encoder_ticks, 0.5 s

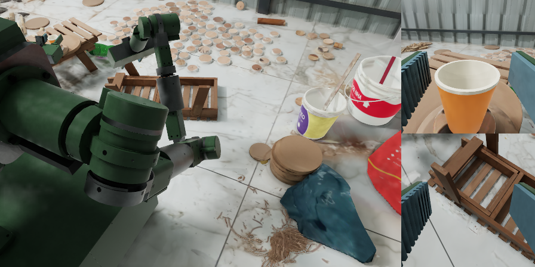R joints 139 -93 -116 -99 38 101 -13, 464 7 328, 36 57 -74, 86 -50 3, 58. L joints -75 -77 109 -110 81 41 -87, 544 471 255, 94 33 0, 33 -94 0, 60. Camera -185 -581 910, 59 30 -75, 44 -90 0
3624,985,733,921,2483,3197,1905,58,1195,1172,3286,795,2970,2519,1054,60

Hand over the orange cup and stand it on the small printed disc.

3624,985,733,921,2483,3197,1905,58,1202,1219,3369,532,2653,2716,1406,72
